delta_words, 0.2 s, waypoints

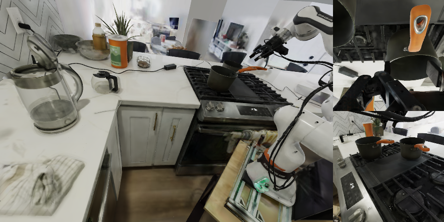R 660 208 976, -60 79 -5, 9 1 -100, 58. Camera 467, 10 62 78, 99 -15 0

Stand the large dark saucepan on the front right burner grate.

R left 16 near 25 ccw 7 tipright 1 close 1
